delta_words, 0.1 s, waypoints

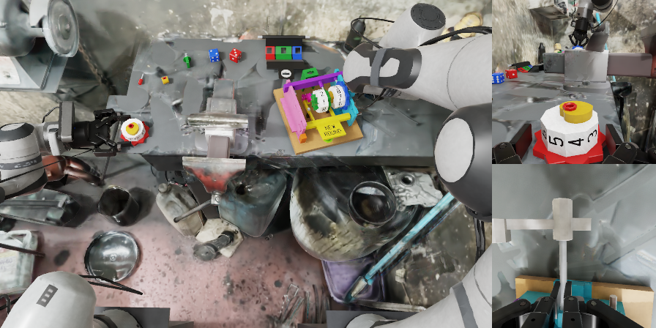R 339 836 590, -3 98 20, 26 20 -94, 8. L -334 903 491, 98 10 15, 16 0 -99, 84. Camera 922, 1 92 39, 100 -1 0

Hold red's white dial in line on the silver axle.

R right 1 tipaway 0 close 8 L left 1 up 9 away 1 tipaway 0 close 1
